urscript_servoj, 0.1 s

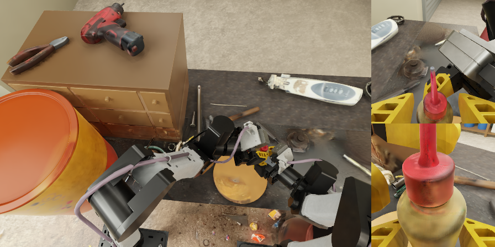R joints -22 101 14 49 -60 -33, 305 -174 130, 69 66 -30, 69 -73 -2, 41. L joints -38 109 50 36 39 12, 307 -162 197, 18 -93 -31, -98 -20 3, 42. Camera 69 8 811, 43 11 -89, 12 -99 -7
servoj([-0.3767, 1.7668, 0.2498, 0.8578, -1.0438, -0.5737]) # right
rq_move(143) # right
servoj([-0.6706, 1.9033, 0.8710, 0.6310, 0.6737, 0.2167]) # left
rq_move(142) # left

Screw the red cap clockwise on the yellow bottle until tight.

rq_move(171) # right
servoj([-0.6778, 1.9409, 0.9092, 0.6199, 0.6851, 0.2296]) # left
rq_move(146) # left
